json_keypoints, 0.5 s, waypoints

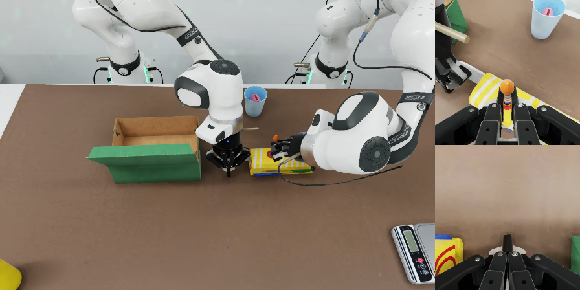R 525 -4 27, 26 6 -96, 7 -100 -4, 0. L 497 127 131, -59 -38 -71, -54 84 0, 11. Camera 1064 -33 896, -59 -1 -81, -1 100 0
{"right": {"points": [492.9, -11.0, 142.1, 524.0, 6.4, 27.1, 525.3, -13.9, 26.2]}, "left": {"points": [567.9, 173.4, 216.5, 489.1, 140.1, 130.9, 505.8, 114.4, 131.1]}}

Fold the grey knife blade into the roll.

{"right": {"points": [492.8, -11.1, 142.1, 523.9, 6.2, 27.0, 525.2, -14.0, 26.1]}, "left": {"points": [568.4, 173.0, 197.3, 491.5, 135.6, 112.5, 502.6, 118.4, 112.5]}}
